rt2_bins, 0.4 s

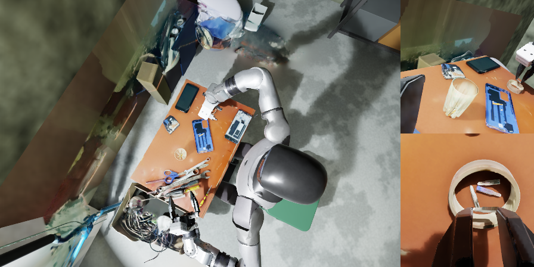R 265 -212 42, -1 -1 -100, 100 -7 0, 14. L 201 193 191, 65 -76 -1, -71 -62 34, 77. Camera 173 94 933, 9 -19 -98, -90 -44 0

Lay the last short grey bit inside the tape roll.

0 128 126 117 128 128 128 228 128 128 128 128 128 128 10
